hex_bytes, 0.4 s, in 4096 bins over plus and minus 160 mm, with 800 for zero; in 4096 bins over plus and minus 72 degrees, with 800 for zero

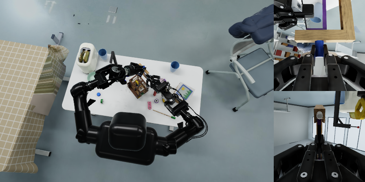R 68 1187 468, -59 19 78, -79 4 -61, 7. L 40 1109 496, 72 56 41, -59 19 79, 17. Camera 1444, -1 96 28, 100 1 0

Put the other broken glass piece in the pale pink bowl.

80A7F44FA800800800FFF800800800800800800F71
